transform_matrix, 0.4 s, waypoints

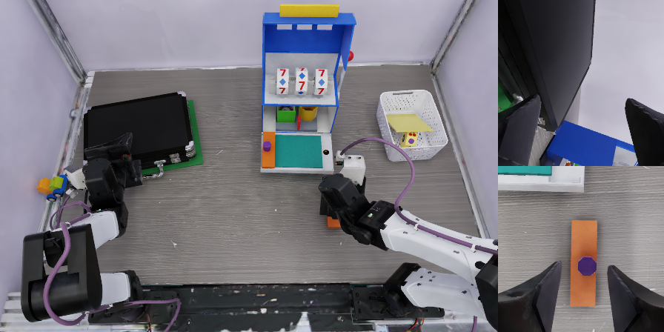R 243 -188 71, 76 -3 -65, -4 -100 0, 45. L 365 333 123, 91 18 -36, 36 7 93, 84. Camera -168 15 970, 49 1 -87, -1 -100 -2
right matrix: 0.648 -0.045 0.761 0.243 -0.029 -0.999 -0.034 -0.188 0.761 0.000 -0.648 0.071; gripper: 0.045
left matrix: -0.194 0.357 0.914 0.365 0.981 0.071 0.180 0.333 -0.001 0.931 -0.364 0.123; gripper: 0.084

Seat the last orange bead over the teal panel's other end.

right matrix: 0.624 -0.042 0.780 0.247 -0.048 -0.999 -0.015 -0.181 0.780 -0.028 -0.625 0.047; gripper: 0.046
left gripper: 0.085
